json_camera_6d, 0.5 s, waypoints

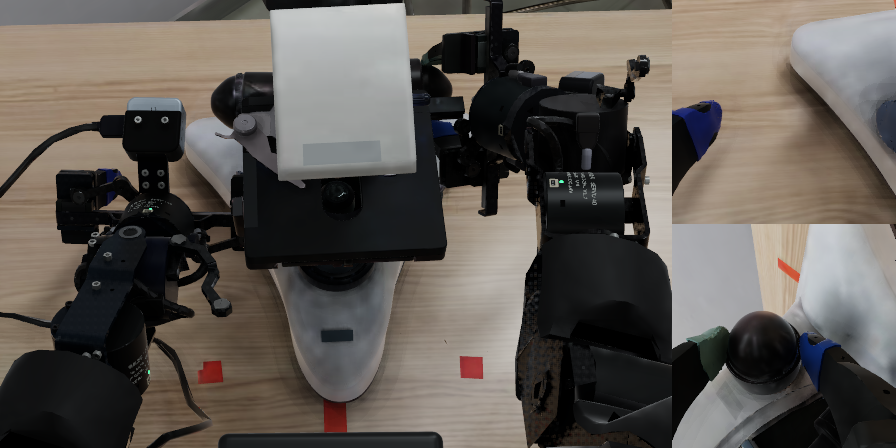R 81 -109 873, -41 -27 87, 2 95 31, 47. L -136 -37 909, 2 -37 93, 100 3 -1, 99. Camera 818, 0 -52 -85
{"right": {"position": [0.081, -0.109, 0.873], "rotation": [0.910, -0.148, 0.387, 0.023, 0.951, 0.309], "gripper": 0.047}, "left": {"position": [-0.136, -0.037, 0.909], "rotation": [0.024, -0.928, -0.372, 1.000, 0.029, -0.008], "gripper": 0.099}}

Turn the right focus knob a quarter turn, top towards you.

{"right": {"position": [0.083, -0.106, 0.875], "rotation": [0.914, -0.194, 0.357, 0.024, 0.903, 0.429], "gripper": 0.064}, "left": {"position": [-0.132, -0.021, 0.913], "rotation": [0.028, -0.946, -0.323, 0.999, 0.036, -0.020], "gripper": 0.100}}
